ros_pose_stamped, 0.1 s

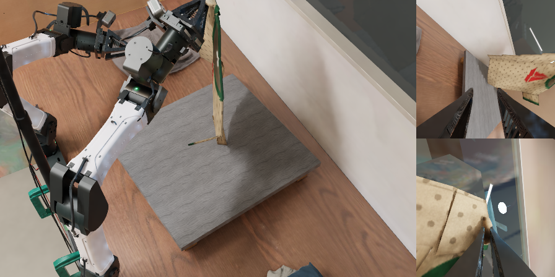R 413 -5 596, 83 29 48, -45 -18 87, 11. L 321 313 255, 85 -48 -22, -8 -53 84, 40. Camera 26 -756 1221, 29 54 -79, 88 -47 0
right_pose: {position: {x: 0.4132, y: -0.0047, z: 0.5962}, orientation: {x: 0.299, y: 0.411, z: 0.707, w: 0.492}}
right_gripper: {position: 0.0111}
left_pose: {position: {x: 0.3207, y: 0.3129, z: 0.2547}, orientation: {x: 0.755, y: 0.204, z: 0.442, w: 0.439}}
left_gripper: {position: 0.0402}

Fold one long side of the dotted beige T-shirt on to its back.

right_pose: {position: {x: 0.4155, y: -0.0108, z: 0.5891}, orientation: {x: 0.313, y: 0.405, z: 0.690, w: 0.512}}
right_gripper: {position: 0.0000}
left_pose: {position: {x: 0.3193, y: 0.3086, z: 0.2697}, orientation: {x: 0.741, y: 0.196, z: 0.434, w: 0.474}}
left_gripper: {position: 0.0397}
